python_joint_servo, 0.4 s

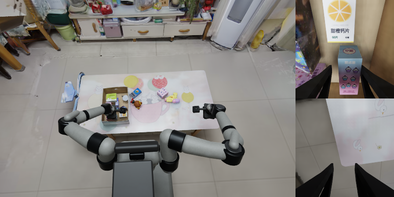R joints -58 108 -70 -114 4 4 -60, 269 -460 198, 1 0 -100, 99 -17 1, 35. L joints -69 53 -94 -103 15 38 -39, 363 213 50, 0 0 -100, -100 -2 0, 46. Camera -135 -43 1296, 46 -2 -89, -5 -100 -1
right.servo_j([-1.014, 1.889, -1.220, -1.994, 0.069, 0.062, -1.040])
right.gripper.move(0.035)
left.servo_j([-1.200, 0.917, -1.646, -1.798, 0.255, 0.667, -0.684])
left.gripper.move(0.046)

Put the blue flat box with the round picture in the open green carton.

left.servo_j([-1.312, 0.927, -1.585, -1.865, 0.333, 0.754, -0.769])
left.gripper.move(0.047)
